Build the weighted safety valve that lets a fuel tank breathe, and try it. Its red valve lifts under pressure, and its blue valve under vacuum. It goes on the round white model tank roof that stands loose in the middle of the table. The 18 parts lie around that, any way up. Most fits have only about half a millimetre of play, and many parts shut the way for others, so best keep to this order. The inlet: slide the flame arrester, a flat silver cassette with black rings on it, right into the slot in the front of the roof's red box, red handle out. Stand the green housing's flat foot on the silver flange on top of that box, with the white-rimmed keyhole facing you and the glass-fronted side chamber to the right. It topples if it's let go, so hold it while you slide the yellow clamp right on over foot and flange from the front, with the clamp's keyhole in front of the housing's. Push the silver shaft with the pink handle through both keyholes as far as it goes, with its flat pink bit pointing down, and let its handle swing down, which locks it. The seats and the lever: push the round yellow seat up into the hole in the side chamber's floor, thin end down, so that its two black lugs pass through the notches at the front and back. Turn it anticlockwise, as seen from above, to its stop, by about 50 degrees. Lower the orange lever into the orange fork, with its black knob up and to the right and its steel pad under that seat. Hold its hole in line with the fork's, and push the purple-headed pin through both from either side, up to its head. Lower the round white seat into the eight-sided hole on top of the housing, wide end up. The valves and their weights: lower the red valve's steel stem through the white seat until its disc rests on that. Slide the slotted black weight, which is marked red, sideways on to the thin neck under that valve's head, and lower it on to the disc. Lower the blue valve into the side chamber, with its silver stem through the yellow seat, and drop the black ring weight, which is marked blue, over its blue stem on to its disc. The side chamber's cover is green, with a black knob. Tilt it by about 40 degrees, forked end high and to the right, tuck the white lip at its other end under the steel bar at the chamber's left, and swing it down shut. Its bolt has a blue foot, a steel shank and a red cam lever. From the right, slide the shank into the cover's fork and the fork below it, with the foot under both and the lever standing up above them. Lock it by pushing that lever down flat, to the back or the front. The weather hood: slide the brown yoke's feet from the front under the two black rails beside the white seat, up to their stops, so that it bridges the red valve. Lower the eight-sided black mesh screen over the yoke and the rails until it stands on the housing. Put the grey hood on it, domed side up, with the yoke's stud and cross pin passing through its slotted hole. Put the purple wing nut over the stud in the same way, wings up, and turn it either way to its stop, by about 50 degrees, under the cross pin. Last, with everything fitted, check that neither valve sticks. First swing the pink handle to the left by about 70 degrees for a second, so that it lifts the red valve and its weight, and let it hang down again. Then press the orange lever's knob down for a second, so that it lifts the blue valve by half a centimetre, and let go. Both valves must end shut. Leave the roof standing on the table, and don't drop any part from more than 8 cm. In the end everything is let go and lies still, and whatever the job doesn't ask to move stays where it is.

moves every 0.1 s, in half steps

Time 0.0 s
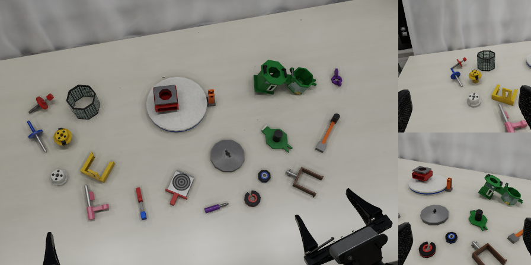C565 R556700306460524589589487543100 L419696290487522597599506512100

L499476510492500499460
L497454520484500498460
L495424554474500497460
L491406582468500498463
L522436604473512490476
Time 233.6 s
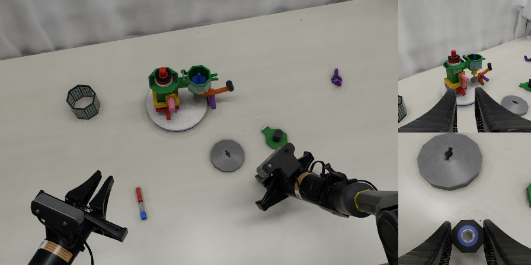C565 R535738337454576546570499571028 L457685315540518590591500459017

R514412575526516483490
R514412609529520480490
R512424623525524481490
R503430628517526482490
R495436626510524483490
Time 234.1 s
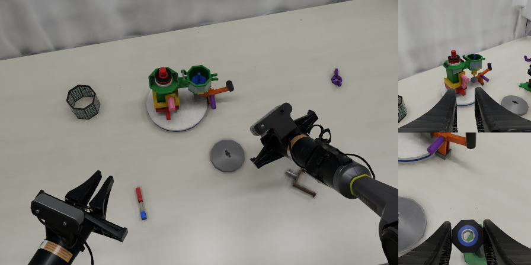C565 R536721360470570565577478559028 L457685315540518590591500459017

R475442614498522488490
R476462571493514493490
R459464563486508496490
R428464553479500503490
R400456551477492509490
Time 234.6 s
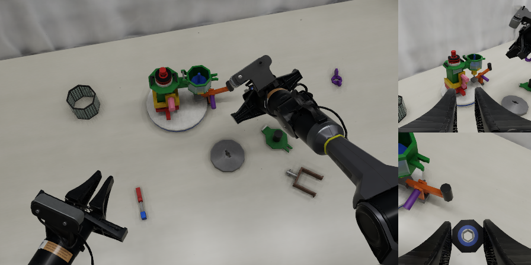C565 R526711378477574563581479555028 L457685315540518590591500459017

R383454533476482515490
R379458518475476519490
R385466517479474519490
R392472520485472520490
R423492520490478515490
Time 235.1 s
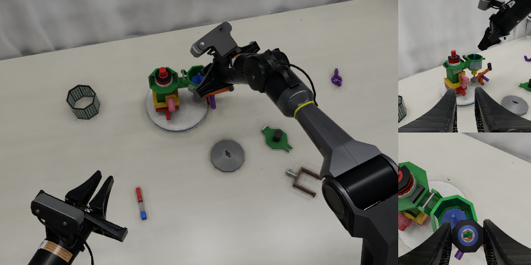C565 R503704385458576549573496568028 L457685315540518590591500459017

R447508517494484511490
R473518508495492505490
R486518502
R494506501
R496498501
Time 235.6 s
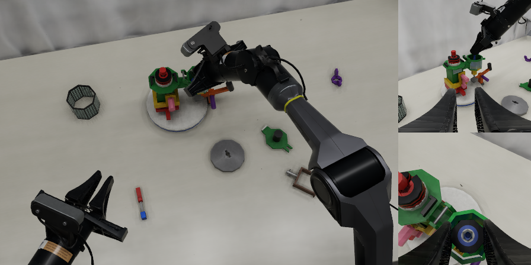C565 R498707386454576545569500572028 L457685315540518590591500459017

R496494501
R496494501
R496494501
R496494501
R498494502
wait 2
